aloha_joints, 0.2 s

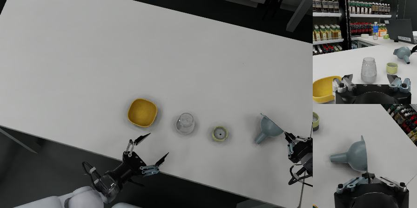R joints -47 32 6 95 7 -25 -39, 568 -278 38, 60 37 -70, 77 -49 40, 2. L joints 79 -30 7 -127 -37 -2 -23, 401 107 90, 84 -48 -26, -50 -87 0, 82. Camera 151 36 1272, 30 9 -95, 29 -96 0
[1.375, -0.519, 0.126, -2.208, -0.641, -0.034, -0.400, 0.91, -0.822, 0.561, 0.100, 1.664, 0.125, -0.436, -0.676, 0.02]

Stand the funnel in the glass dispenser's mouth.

[1.375, -0.519, 0.126, -2.208, -0.641, -0.034, -0.400, 0.92, -0.822, 0.561, 0.100, 1.664, 0.125, -0.436, -0.676, 0.00]
